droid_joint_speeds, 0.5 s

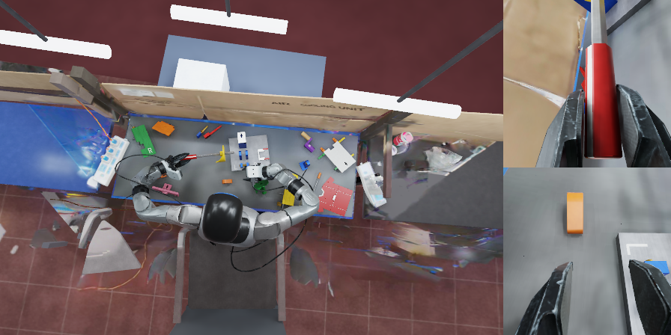R joints -49 -60 67 -10 38 -1 45, 203 -19 53, -15 81 -57, 97 22 5, 36. L joints 5 78 -15 31 -12 -75 -22, 237 235 94, 60 -74 -31, -60 -16 -78, 19. Camera 55 -72 1270, 15 2 -99, 15 -99 0

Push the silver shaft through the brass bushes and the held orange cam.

[0.10, 0.12, 0.03, 0.10, -0.04, -0.12, -0.01, 0.55, -0.10, -0.05, -0.14, -0.01, -0.07, 0.07, -0.12, 1.00]
